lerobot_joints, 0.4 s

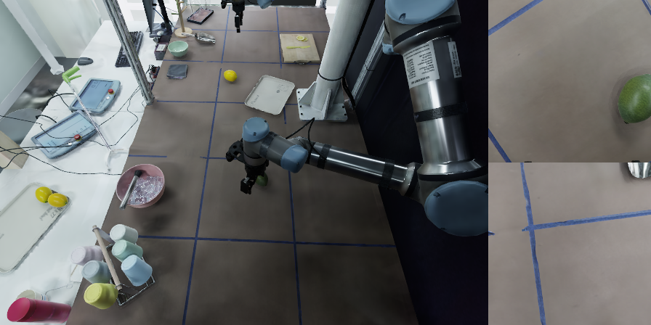R joints 61 -84 111 -93 129 45, 478 -485 179, -4 2 -100, -13 -99 -1, 88. L joints -64 -74 -116 -102 -130 -2, 377 633 179, -3 2 -100, -54 -84 0, 88. Camera 404 1102 1017, 2 -56 -83, -100 -3 0
{"right_j1.pos": 60.6, "right_j2.pos": -83.6, "right_j3.pos": 111.3, "right_j4.pos": -93.2, "right_j5.pos": 128.8, "right_j6.pos": 45.0, "right_grip.pos": 100, "left_j1.pos": -64.3, "left_j2.pos": -74.3, "left_j3.pos": -116.3, "left_j4.pos": -102.1, "left_j5.pos": -130.3, "left_j6.pos": -1.7, "left_grip.pos": 100}

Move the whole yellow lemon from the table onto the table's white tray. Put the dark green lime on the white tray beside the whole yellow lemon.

{"right_j1.pos": 48.8, "right_j2.pos": -67.9, "right_j3.pos": 107.7, "right_j4.pos": -97.1, "right_j5.pos": 121.8, "right_j6.pos": 68.2, "right_grip.pos": 100, "left_j1.pos": -49.5, "left_j2.pos": -73.2, "left_j3.pos": -119.8, "left_j4.pos": -111.3, "left_j5.pos": -123.2, "left_j6.pos": -4.1, "left_grip.pos": 100}
